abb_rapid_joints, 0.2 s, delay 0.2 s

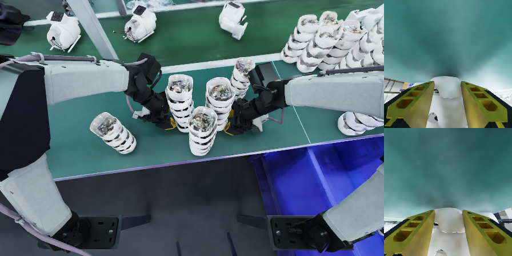R joints 17 111 63 -28 -30 117, 333 -116 19, 5 55 -84, -99 11 1, 45. L joints -23 120 79 -40 32 -108, 346 71 26, -8 -54 -84, 99 -13 -1, 46. Camera 55 3 549, 43 1 -90, 0 -100 -1
T_ROB_R: MoveAbsJ [17.1,111.4,62.6,-27.6,-29.9,117.4], vmax, fine, tool0;
T_ROB_R: g_MoveTo 45.1;
T_ROB_L: MoveAbsJ [-22.9,120.2,78.9,-39.6,32.4,-107.7], vmax, fine, tool0;
T_ROB_L: g_MoveTo 45.7;

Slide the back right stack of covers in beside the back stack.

T_ROB_R: MoveAbsJ [18.7,111.2,62.8,-27.3,-30.9,118.0], vmax, fine, tool0;
T_ROB_R: g_MoveTo 44.6;
T_ROB_L: MoveAbsJ [-25.3,121.1,79.4,-38.8,33.8,-108.5], vmax, fine, tool0;
T_ROB_L: g_MoveTo 45.0;
